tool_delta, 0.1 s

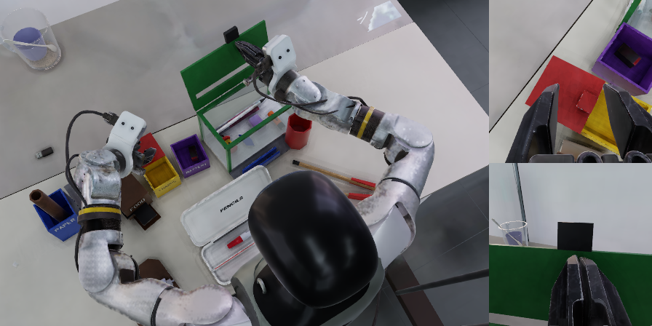R -7 743 548, -72 1 69, 69 1 72, 0. L -199 870 396, 31 75 59, 88 0 -47, 33. Camera 968, 0 92 38, 100 0 0

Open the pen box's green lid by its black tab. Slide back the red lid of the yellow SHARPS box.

R508498502500502499500 L500500500500500500499
